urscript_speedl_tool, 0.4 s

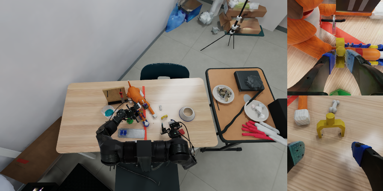R 159 1243 408, -32 39 86, 94 0 35, 69. L -53 1224 480, 57 73 37, 55 0 -84, 13. Camera 1276, -1 89 46, 100 1 0

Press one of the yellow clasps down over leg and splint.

speedl(in_tool([0.000, 0.000, 0.000, 0.00, 0.00, 0.00]), a=5) # right
rq_move(65) # right
speedl(in_tool([-0.002, 0.000, 0.004, 0.01, 0.03, 0.00]), a=5) # left
rq_move(185) # left
